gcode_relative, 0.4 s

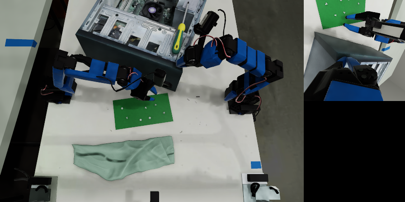R 35 -66 183, 8 64 -76, -15 76 63, 0. L -17 -10 71, -3 -57 -82, -94 28 -17, 17. Camera -266 5 678, 34 -2 -94, 5 -100 4

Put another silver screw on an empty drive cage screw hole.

T1 G91 G1 X0.0 Y-0.7 Z-0.9
T2 G91 G1 X-1.5 Y-1.5 Z-24.9 A0.8 B-0.1 C-0.3 S17.8
